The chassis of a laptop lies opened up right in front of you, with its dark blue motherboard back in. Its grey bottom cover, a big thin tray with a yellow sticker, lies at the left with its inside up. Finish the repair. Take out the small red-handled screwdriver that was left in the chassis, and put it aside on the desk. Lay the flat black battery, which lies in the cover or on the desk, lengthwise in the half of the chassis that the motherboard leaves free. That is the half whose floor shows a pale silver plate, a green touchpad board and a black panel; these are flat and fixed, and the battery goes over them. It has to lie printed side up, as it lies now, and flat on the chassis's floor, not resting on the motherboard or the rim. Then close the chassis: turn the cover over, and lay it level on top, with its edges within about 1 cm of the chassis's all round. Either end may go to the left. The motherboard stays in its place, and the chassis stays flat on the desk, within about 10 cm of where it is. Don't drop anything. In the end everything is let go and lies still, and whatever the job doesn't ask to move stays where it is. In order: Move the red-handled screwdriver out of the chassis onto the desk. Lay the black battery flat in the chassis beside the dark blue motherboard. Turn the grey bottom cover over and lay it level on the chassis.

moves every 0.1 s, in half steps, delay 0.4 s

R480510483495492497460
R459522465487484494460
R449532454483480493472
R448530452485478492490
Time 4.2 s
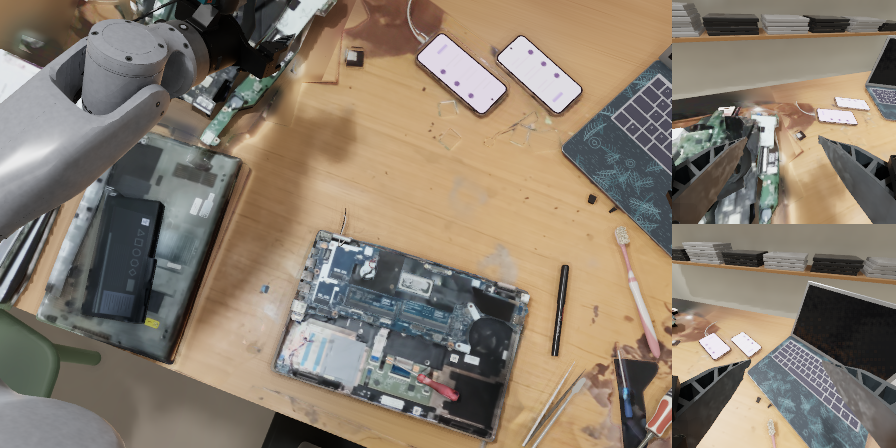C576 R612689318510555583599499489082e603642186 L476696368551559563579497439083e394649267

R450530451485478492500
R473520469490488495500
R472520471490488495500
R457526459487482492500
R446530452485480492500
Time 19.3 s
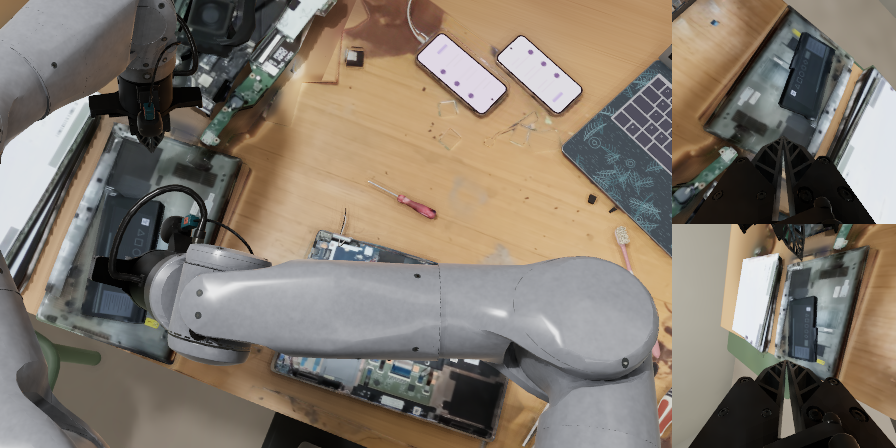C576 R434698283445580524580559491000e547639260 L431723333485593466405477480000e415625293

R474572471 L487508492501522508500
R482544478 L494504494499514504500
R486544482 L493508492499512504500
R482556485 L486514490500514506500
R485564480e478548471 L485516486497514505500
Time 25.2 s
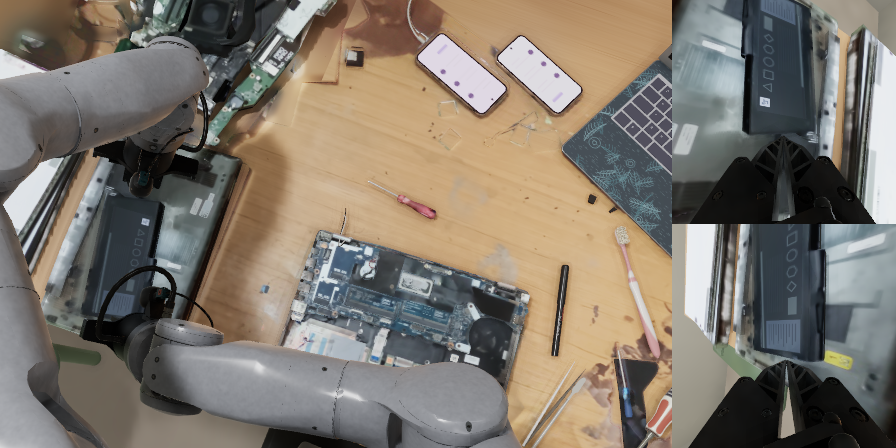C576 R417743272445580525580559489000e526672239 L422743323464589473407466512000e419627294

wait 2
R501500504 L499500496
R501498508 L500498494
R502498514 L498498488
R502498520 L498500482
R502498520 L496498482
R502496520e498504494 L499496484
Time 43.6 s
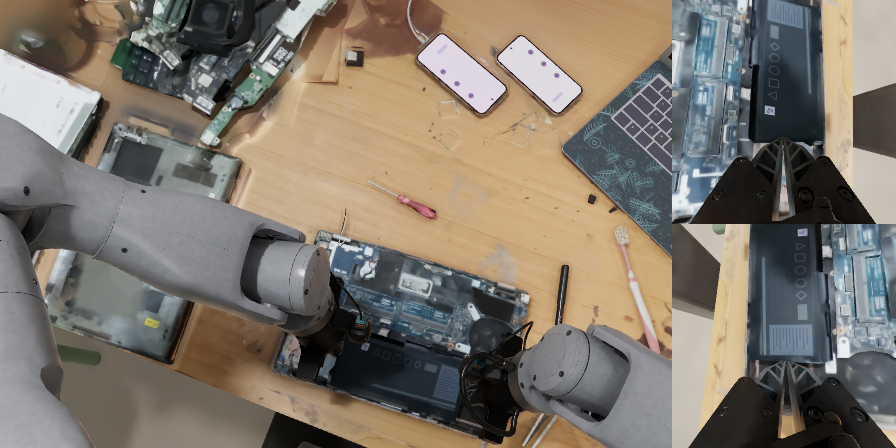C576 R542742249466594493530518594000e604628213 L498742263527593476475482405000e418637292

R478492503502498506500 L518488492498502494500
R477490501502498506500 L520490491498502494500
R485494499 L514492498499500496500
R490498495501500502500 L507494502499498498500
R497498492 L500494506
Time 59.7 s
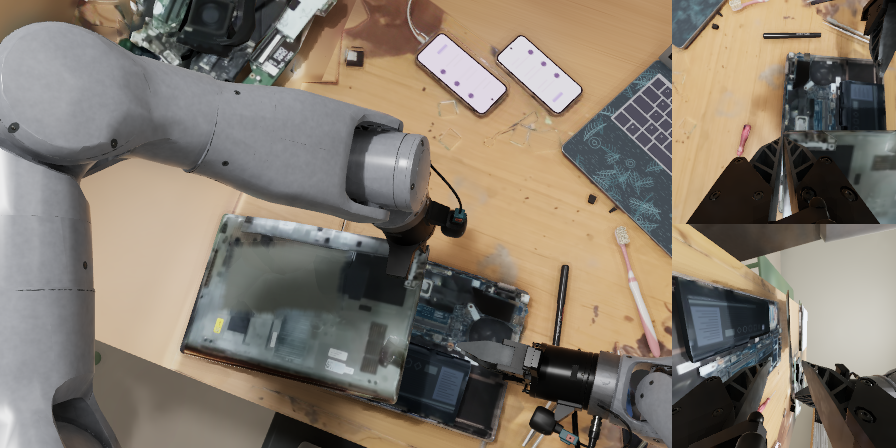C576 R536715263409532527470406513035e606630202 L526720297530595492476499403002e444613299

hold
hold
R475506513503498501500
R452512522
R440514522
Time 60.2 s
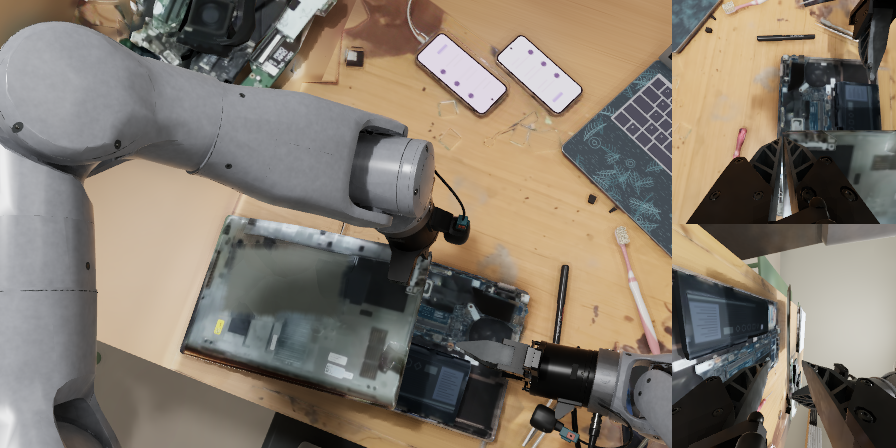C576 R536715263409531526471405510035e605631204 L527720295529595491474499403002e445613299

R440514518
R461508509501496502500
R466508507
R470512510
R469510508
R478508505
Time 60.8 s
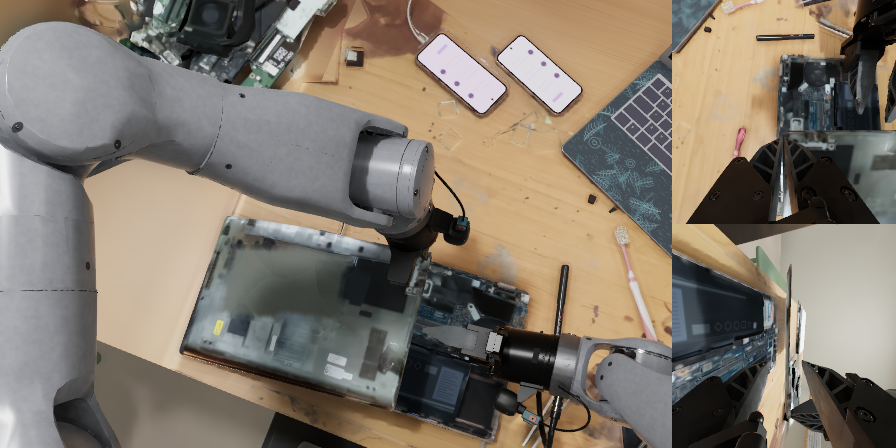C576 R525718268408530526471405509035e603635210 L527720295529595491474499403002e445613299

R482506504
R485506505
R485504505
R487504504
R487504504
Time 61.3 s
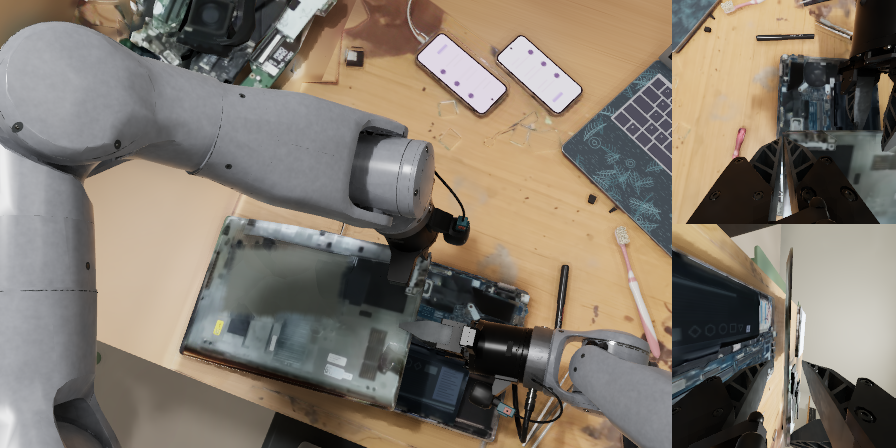C576 R518720269408530525471405508035e601637214 L527720295529595491474499403002e445613299

R487506504
R491504503
R496502501498500501465
R500500500498502501465
R500500500500500500479
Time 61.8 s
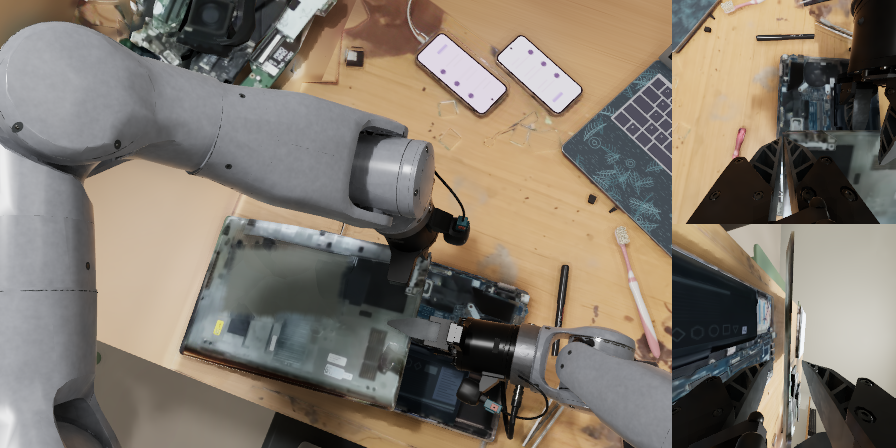C576 R515721270408530525471405508035e600639216 L527720295529595491474499403002e445613299

hold
hold
hold
hold
hold
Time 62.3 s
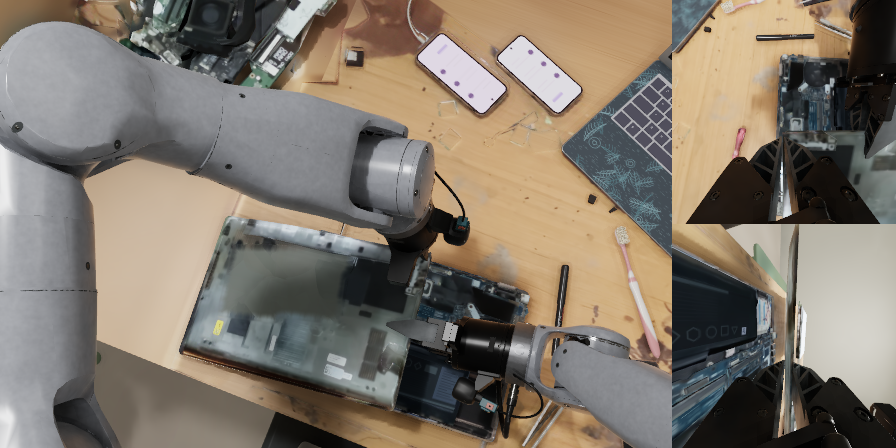C576 R514722271408530525471405508003e600639217 L527720295529595491474499403002e445613299

hold
hold
L500500500500500500522
L500500500500500500522
L500500500500500500515
L500500500
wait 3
R500494500 L496476518500500500517
R500486500 L490452535500500500517
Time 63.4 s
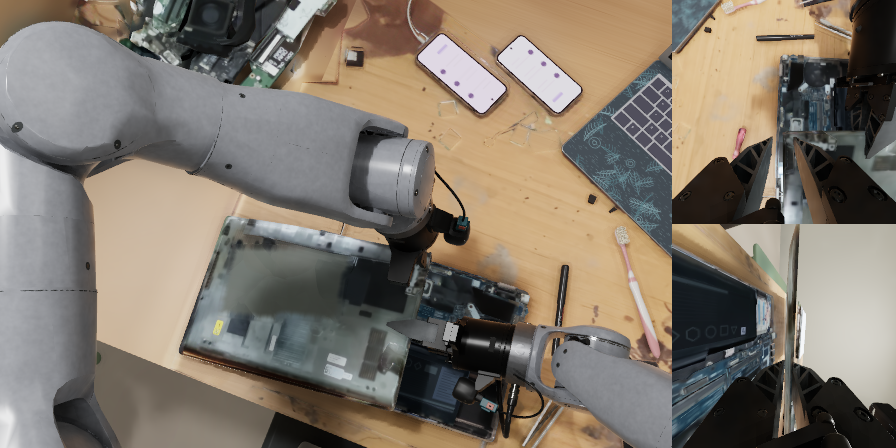C576 R514722271408530525471405508003e600639216 L527720295529595491474499403023e445612299

R503484501 L492448545502500499508
R506468504490506501497 L476462550502498499540
R507450502479510501497 L461470553502498499540
R509440503477508501497 L454472557502498499528
R509440503479508501497 L453478556502498499509
R510444505479510501497 L449486557
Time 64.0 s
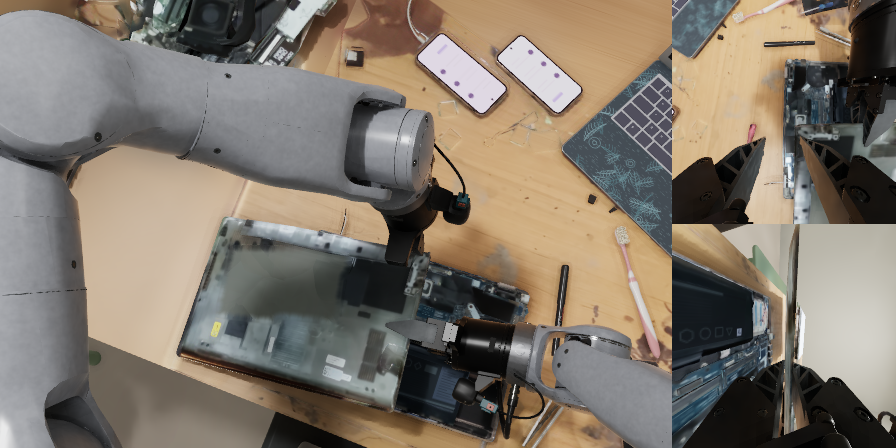C576 R513719270408530524471405510003e601637215 L525712300529595490473498404047e442607299

R509446501477510501497 L446490554e460500492
R509468501487506500497 L465492535e472504497
R509468501489506499497 L469492533
R510462499479510501497 L457490542
R508450499479510501497 L445488556
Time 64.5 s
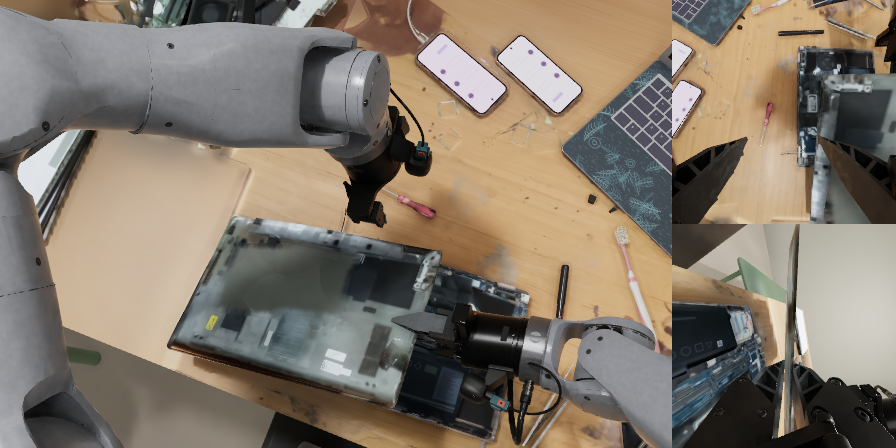C576 R514707270409535524474409531003e604630210 L515707312529595491473499404082e434603297

R507470502489506499497 L465492535
R509470501488506502497 L465494535
R511468496480508502497 L455492542
R512458498479510501497 L445490556
R509472501487506500497 L465492535
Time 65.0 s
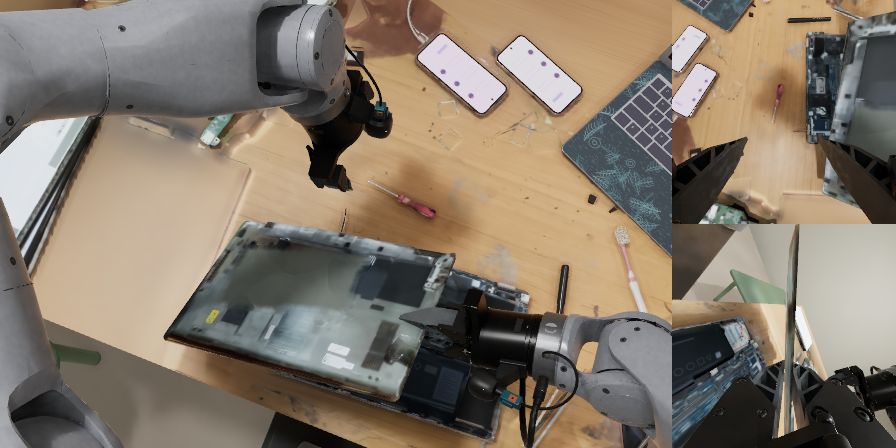C576 R516698270411539525477416549003e606623204 L504704322529595491473499404082e427602296

R509474503488508502497 L465492535
R510470499480512502497e503492472 L455490542
R513464500479512501497 L446490554
R515458501475514502497 L452490545e485514499
R519454500472516503497 L458492539e487514498
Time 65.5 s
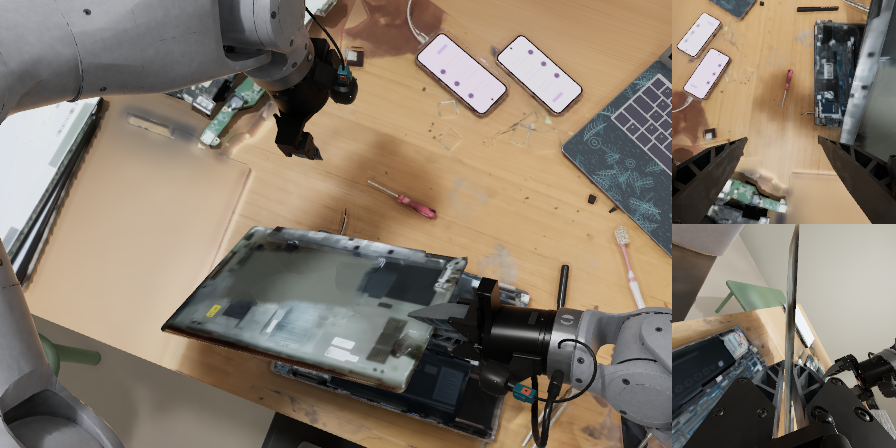C576 R518690270412542524481425563003e607618199 L493702332529595491474499404082e424602294

R520458498470518504497 L478498522
R523462499470520504497 L492502507
R522466497468520504497
R523468499468520504497
R522472497470520506497
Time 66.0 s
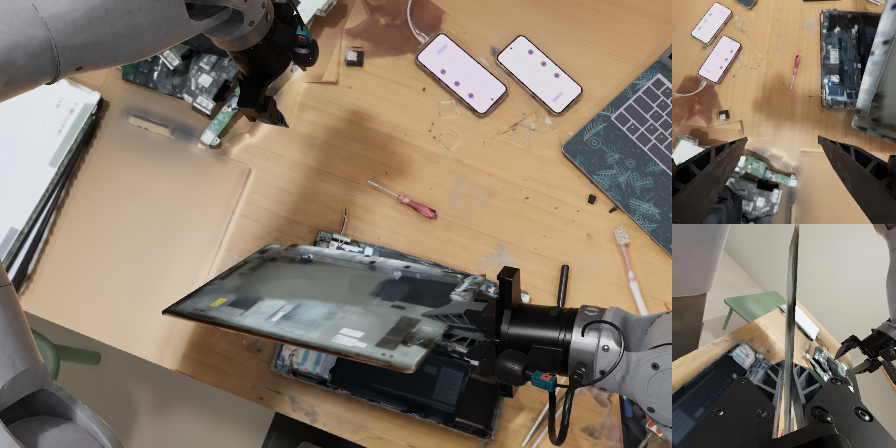C576 R521681269414546523492444582003e607615193 L483700342529595492474499403082e421603294

R522476497470520506497
R522482497469520508497
R523484499471520507497
R525490498469520508497
R525492498470520510497
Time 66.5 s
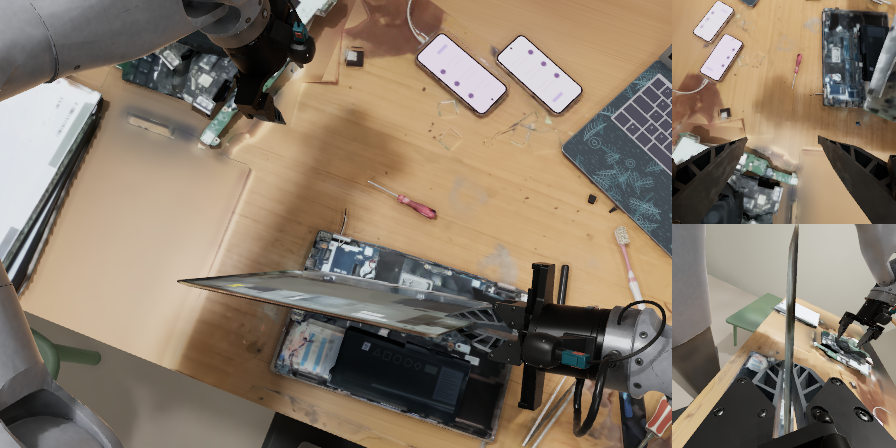C576 R526674267417550524510472595003e607614185 L482700343529595492474499403082e421604294

R525498498470520510497
R524500496470522510497
R523506494470522512497
R523508494470520512497
R523514494468520513497
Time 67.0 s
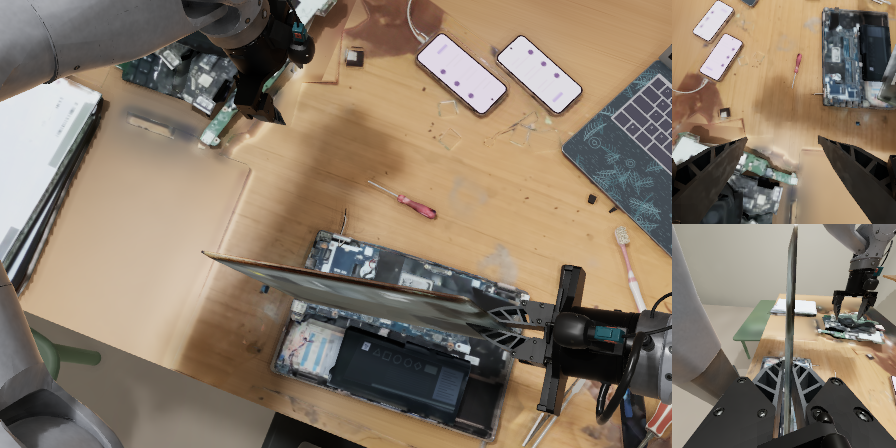C576 R531671266417550523528502596003e606615181 L482700343529595492474499403082e421604294

R521518493467520515497
R520524491467520515497
R521528493469518514497
R521532493468518517497
R520536491468518517497
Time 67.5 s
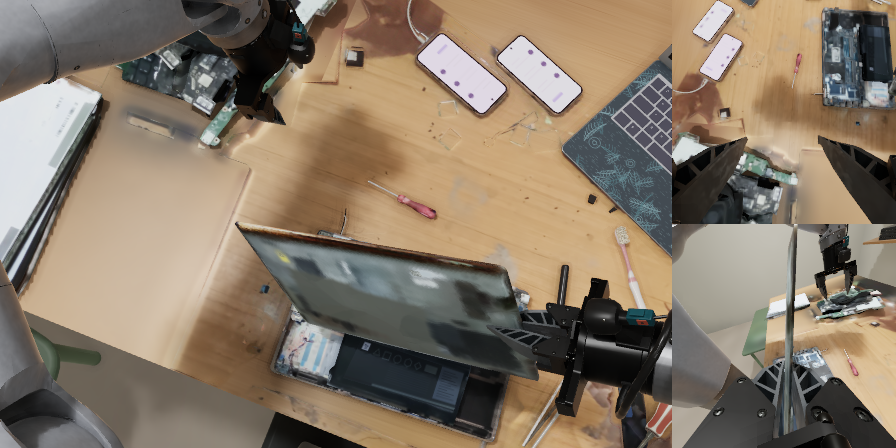C576 R537673266416549525544532584003e606617178 L482700343529595492474499403082e421604294

R518542490468518517497
R516544492468518517497
R516548491466516518497
R514552491466514518497
R512556492466514520497e504516532
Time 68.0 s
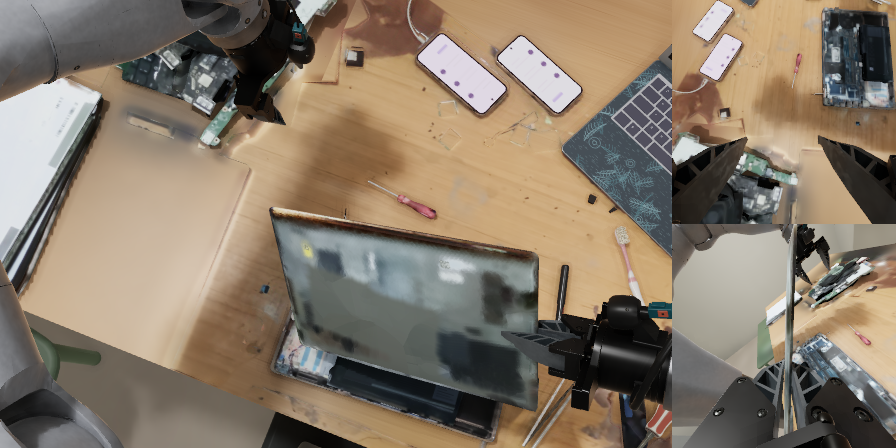C576 R542680264414544527550560563003e606618179 L482700343529595492474499403082e421604294

R511558490466514520497e503522535
R509564489466514520497
R509566489466512520497
R505564490468510519497
R503558491473508515497
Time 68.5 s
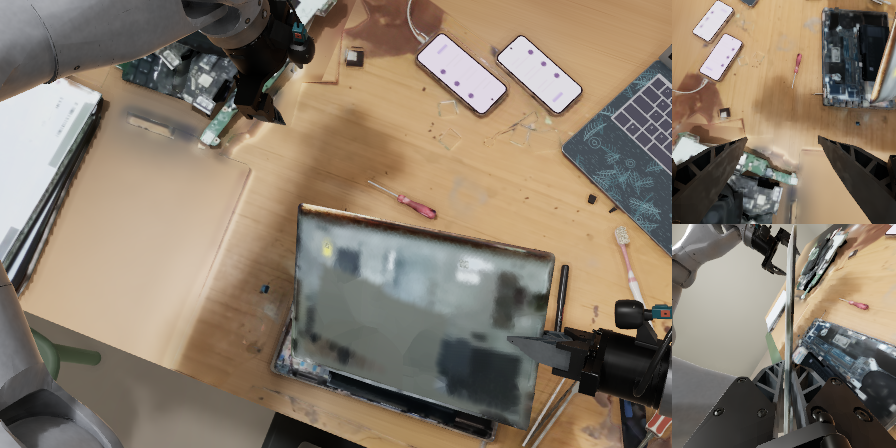C576 R546692264412537528545582535003e607619186 L482700343529595492474499403082e421604294

R501548491479506513497
R500538494482504510497
R500532494484502509497
R499524496488502508497
R499520496491504505497
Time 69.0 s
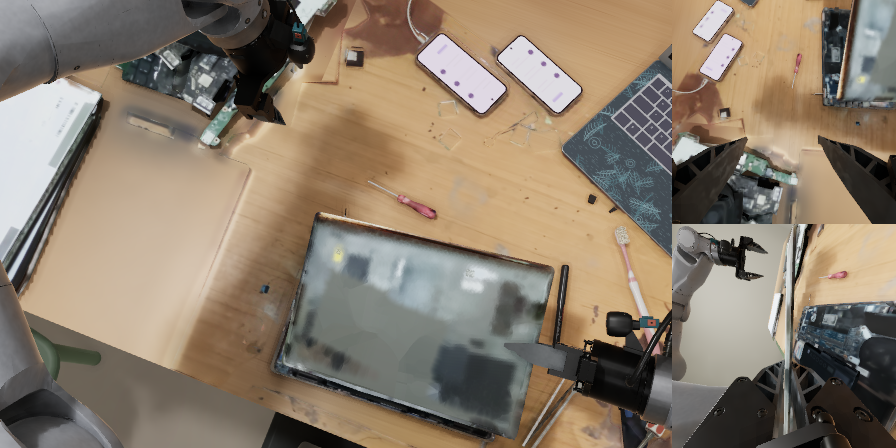C576 R549706263409530529534594508003e607625197 L482700343529595492474499403082e421604294

R499516496493504504497
R501514496492502507497
R501514496492502507497
R501516497493502504497
R501510496495500504497
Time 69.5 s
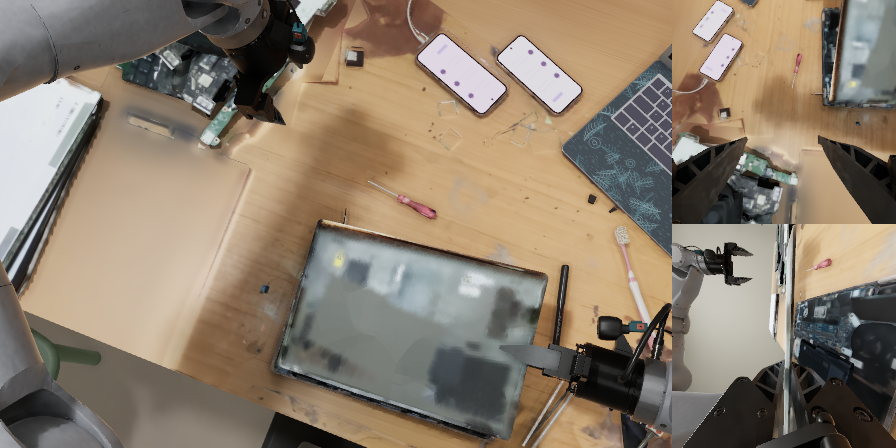C576 R549712263408528529529596498003e606629203 L482700343529595492474499403082e421604294

R499504496
hold
Re501504489
Re501504489
hold
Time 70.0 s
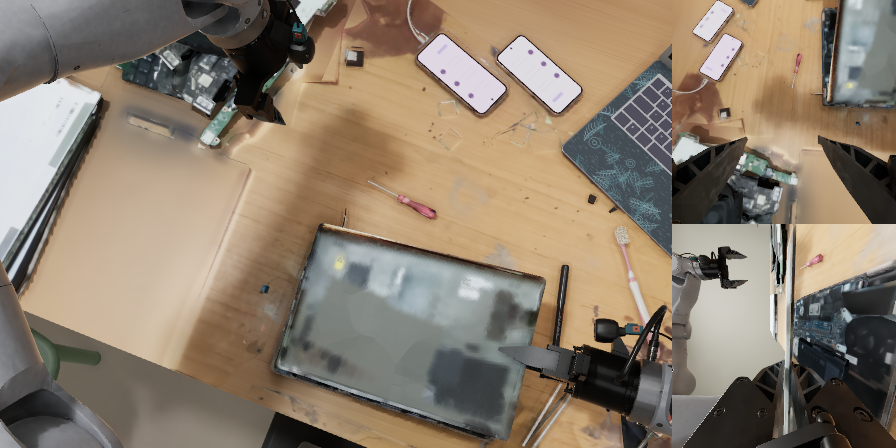C576 R549716262408526529525597492003e605632205 L482700343529595492474499403082e421604294

hold
hold
R504514501
R506528500
R501530497
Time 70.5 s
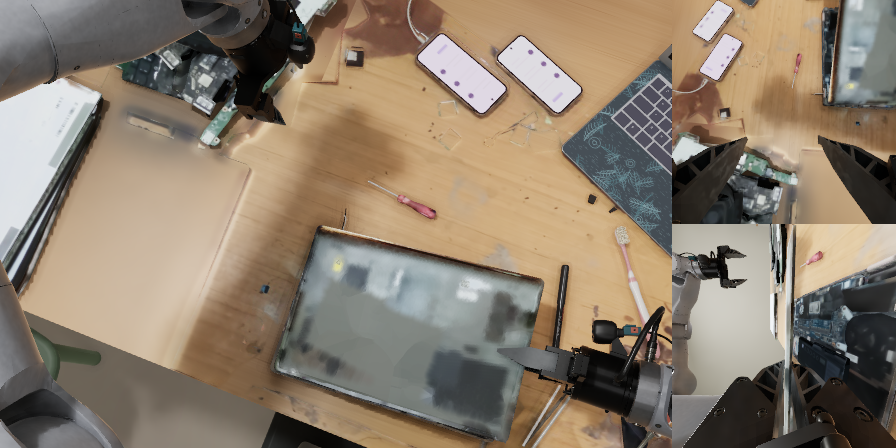C576 R549716262408526529524597492003e605633205 L482700343529595492474499403082e421604294

R497524499
R496508501500500500514
R494492502500500500514
R496502501496498487524
R501516502493500473515
R501520502491500467518
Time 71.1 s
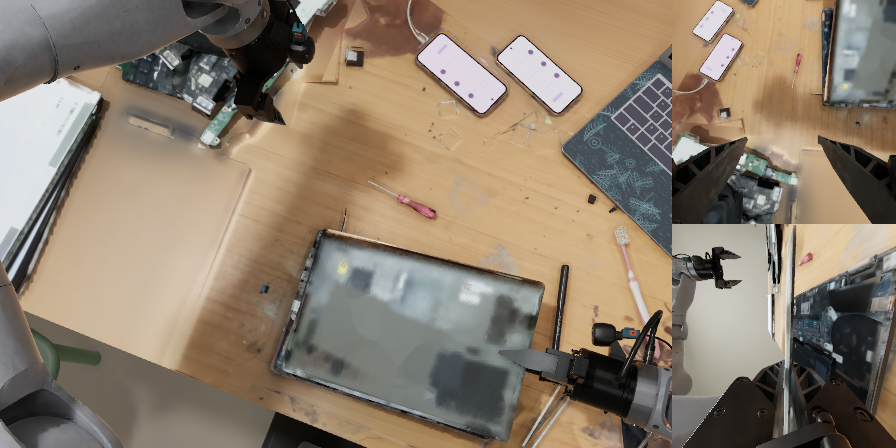C576 R550721262408526529524597492004e604636207 L482700343529595492474499403082e421604294

R503524501491500465511
R501526504491500465514
R499530503489500468509
R496532501492498469509
R497534499492498469505e501500497
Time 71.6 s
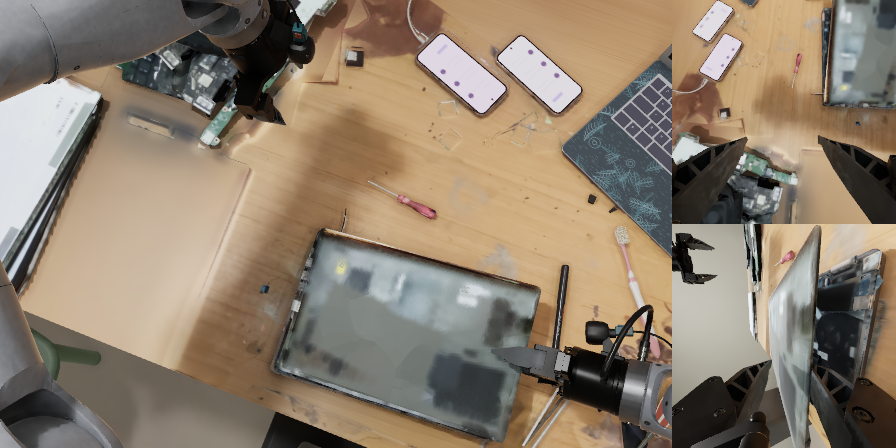C576 R550726262415546526543589486036e605631204 L482700343529595492474499403082e421604294

R506518498494498483500e501502491
R511500496
R523502492
R525502492
R530502490
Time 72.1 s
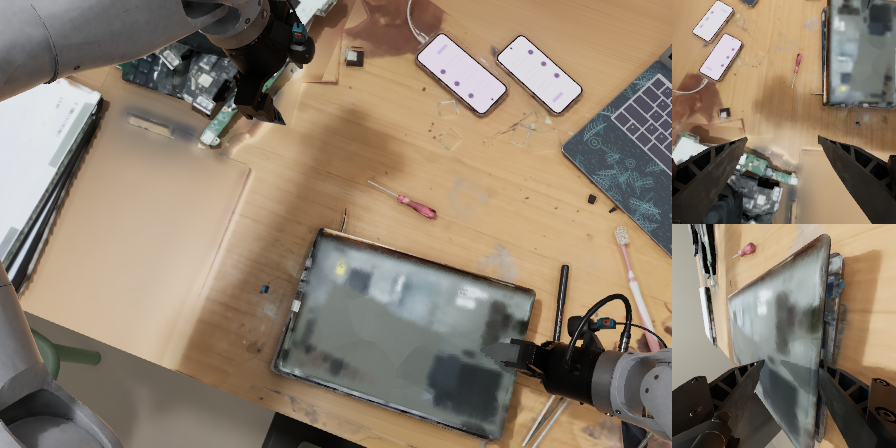C576 R550735262432570521567571479050e606627202 L482700343529595492474499403082e421604294

R536500488
R539484489
R541472491
R538442494502502499532
R534422493502502499532
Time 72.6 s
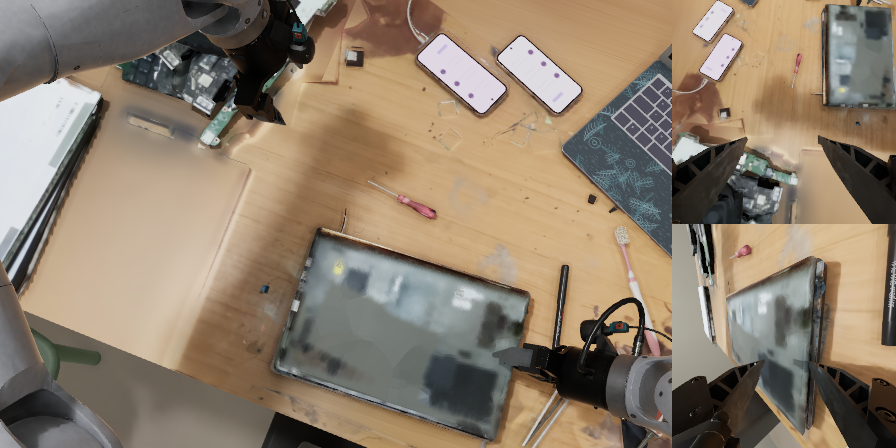C576 R555734260432570520567571479051e607627199 L482700343529595492474499403082e421604294

R527420499503502497519
R522426503
R514456504
R508484506
hold
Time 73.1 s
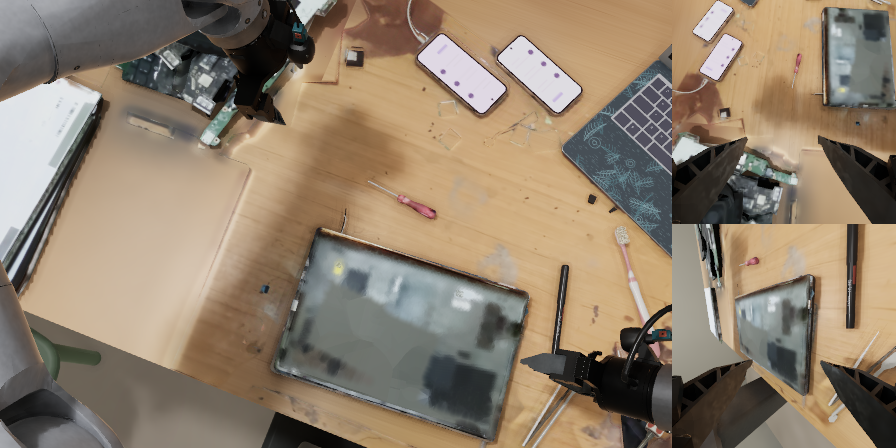C576 R563722256432570520567571478080e607622189 L482700343529595492474499403082e421604294

hold
hold
hold
hold
hold
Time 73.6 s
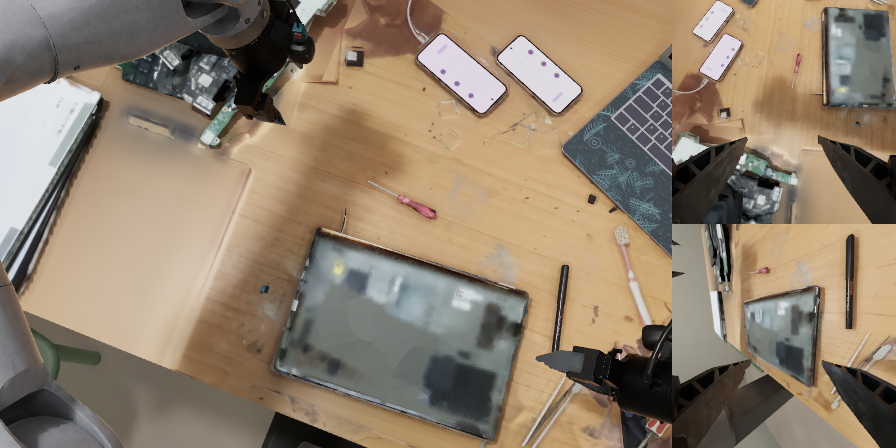C576 R565715257432571521567571478081e607620182 L482700343529595492474499403082e421604294

hold
hold
hold
hold
hold
hold
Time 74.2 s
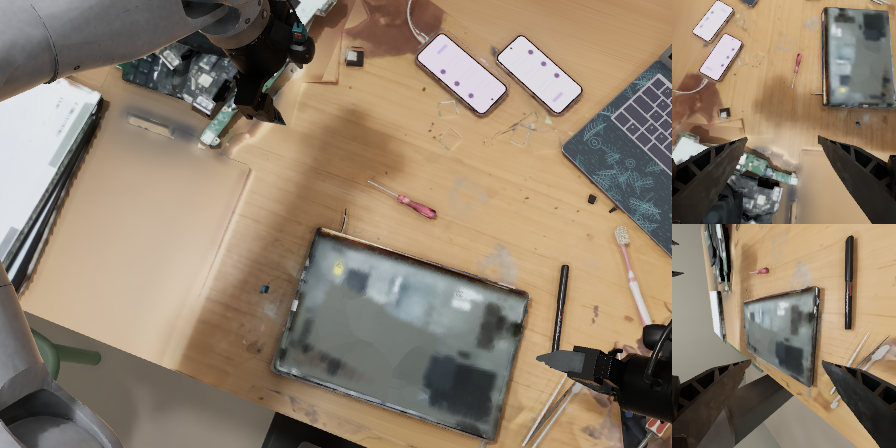C576 R566715257433571521568571478081e607620182 L482700343529595492474499403082e421604294

hold
hold
hold
hold
hold
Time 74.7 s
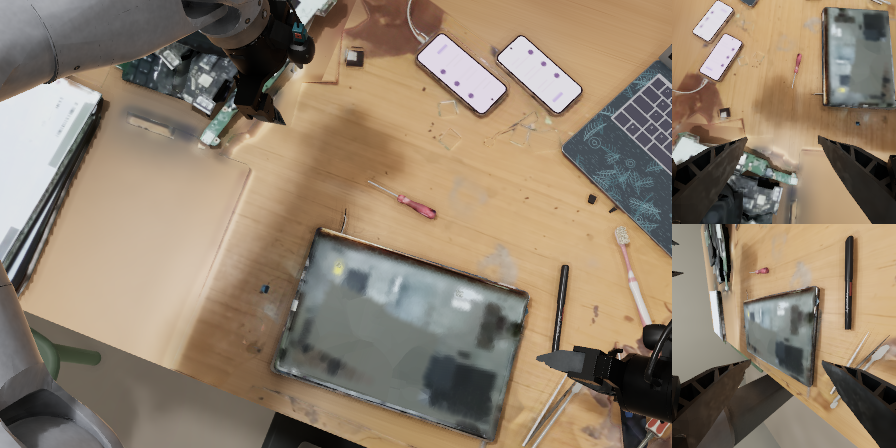C576 R566715257433571521568570478081e607620182 L482700343529595492474499403082e421604294

done
